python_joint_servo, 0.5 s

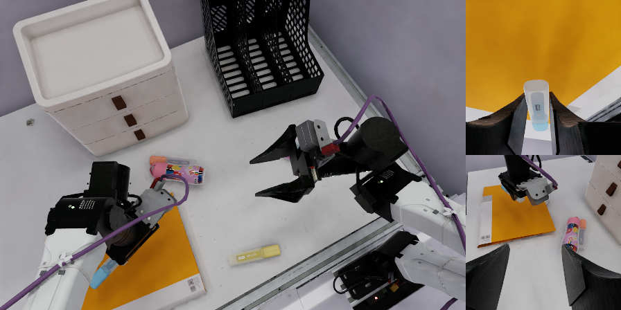R joints 8 64 27 38 -62 2, 265 -113 217, 33 94 0, 94 -33 -1, 60. L joints -27 105 81 -64 1 42, 292 183 74, 1 -3 -100, -93 -36 0, 24. Camera 134 10 761, 33 -17 -93, -47 -88 0
right.servo_j([0.144, 1.115, 0.475, 0.670, -1.088, 0.034])
right.gripper.move(0.060)
left.servo_j([-0.465, 1.829, 1.408, -1.121, 0.016, 0.738])
left.gripper.move(0.024)

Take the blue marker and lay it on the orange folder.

right.servo_j([0.134, 1.111, 0.454, 0.674, -1.072, 0.036])
left.servo_j([-0.464, 1.865, 1.286, -1.006, -0.004, 0.754])
left.gripper.move(0.000)
